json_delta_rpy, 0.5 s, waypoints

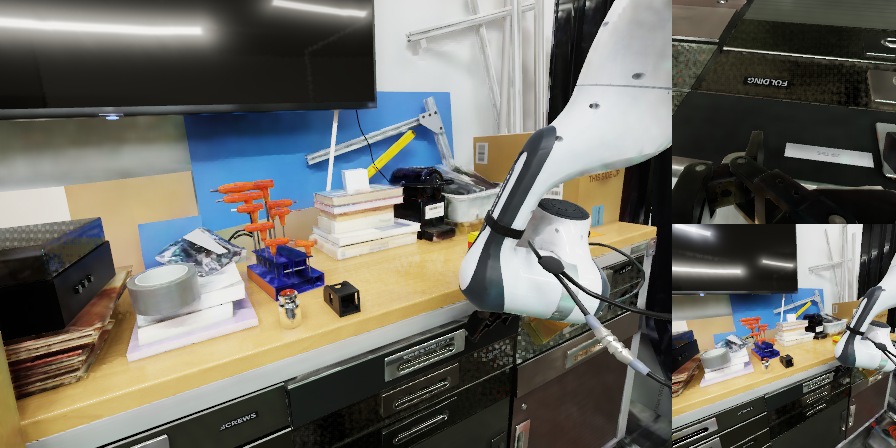R 581 -135 245, 47 -11 -87, -5 99 -16, 84. Camera 98 374 652, 91 -34 -23, -36 -93 -7

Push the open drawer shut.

{"arm": {"position": {"x": 14.4, "y": 1.8, "z": 0.3}, "rotation": {"roll": 0.2, "pitch": 0.0, "yaw": -0.1}}}
